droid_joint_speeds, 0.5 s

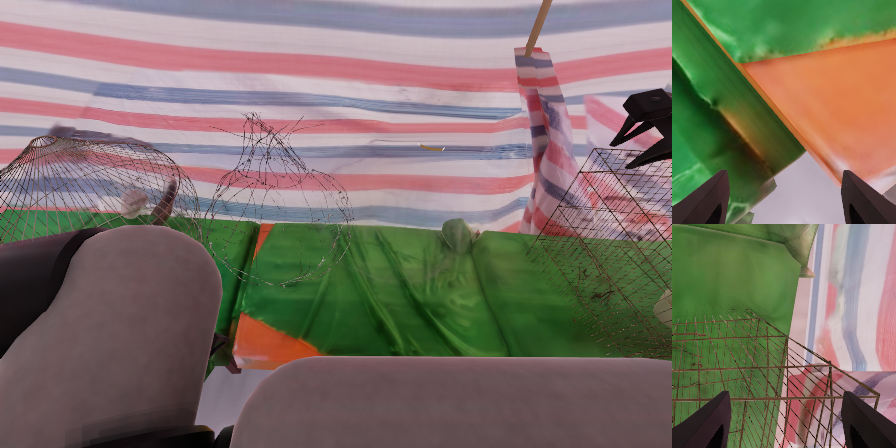R joints -32 84 -10 -85 8 -19 -83, 515 -481 465, 26 20 -94, 96 5 28, 53. L joints -7 89 -57 -105 43 -8 -10, 319 336 99, 44 -37 -82, -62 -78 2, 54. Torso joints 360. Base. Camera 64 62 735, 69 0 -72, 0 -100 1

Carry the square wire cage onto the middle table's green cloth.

[0.00, 0.00, 0.00, 0.00, 0.00, 0.00, 0.00, 0.41, 0.00, -0.03, -0.09, -0.22, -0.21, -0.01, 0.12, 0.40, 0.000, 0.000, 0.000, 0.000]
